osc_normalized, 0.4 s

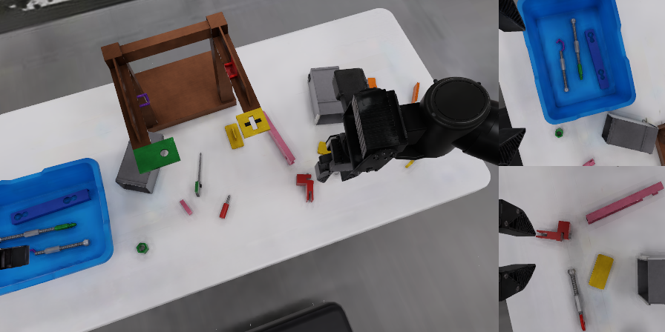R 397 -223 130, 4 0 -100, -23 -97 -1, 35. L 411 364 260, 20 -5 -98, -26 -97 -1, 104. Camera 227 17 817, 33 -11 -94, -32 -95 0

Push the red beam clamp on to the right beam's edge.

[-0.002, 0.118, -0.117, -0.006, 0.035, -0.122, 0.36, 0.000, 0.000, 0.000, 0.000, 0.000, 0.000, -1.00]
